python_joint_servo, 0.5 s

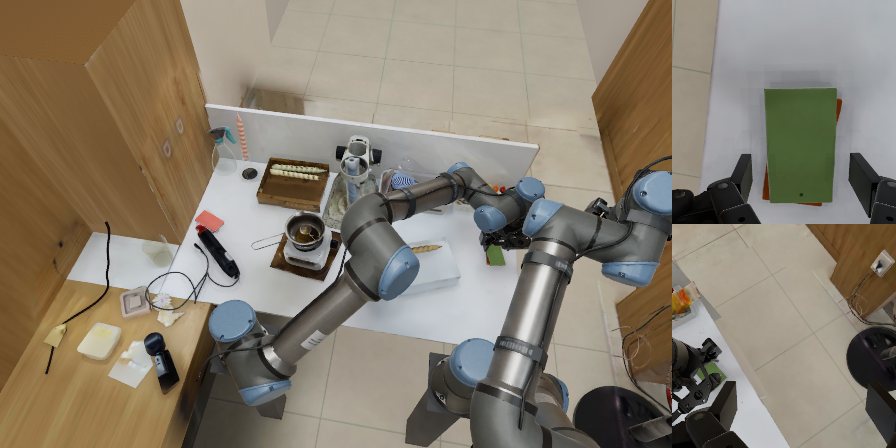R joints -106 -55 -111 -77 82 15, 286 -561 416, 40 -26 -88, -55 -84 0, 88. L joints -139 -146 -49 -75 90 118, 449 -412 32, 0 0 -100, -20 98 0, 68. Camera -382 -25 1265, 56 9 -82, 17 -99 0
right.servo_j([-1.850, -0.962, -1.936, -1.338, 1.434, 0.257])
right.gripper.move(0.088)
left.servo_j([-2.428, -2.551, -0.847, -1.309, 1.569, 2.068])
left.gripper.move(0.068)

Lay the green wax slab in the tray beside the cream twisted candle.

left.servo_j([-2.429, -2.561, -0.859, -1.291, 1.569, 2.067])
